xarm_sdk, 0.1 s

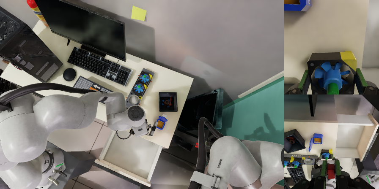R 429 -354 323, -5 35 -94, -99 -16 0, 12. L 412 -31 28, 0 0 -100, -100 -8 0, 72. Camera 294 -122 1147, 26 13 -96, 47 -88 1
right.set_servo_cartesian([428.8, -354.3, 323.5, -179.7, 20.7, -80.7])
right.set_gripper_position(122)
left.set_servo_cartesian([412.3, -30.6, 28.4, 179.9, 0.3, -85.2])
left.set_gripper_position(720)

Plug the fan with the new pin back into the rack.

right.set_servo_cartesian([434.6, -305.7, 290.7, -179.8, 41.5, -79.8])
right.set_gripper_position(0)
left.set_servo_cartesian([408.9, -28.4, 68.2, 180.0, 0.1, -85.2])
left.set_gripper_position(323)
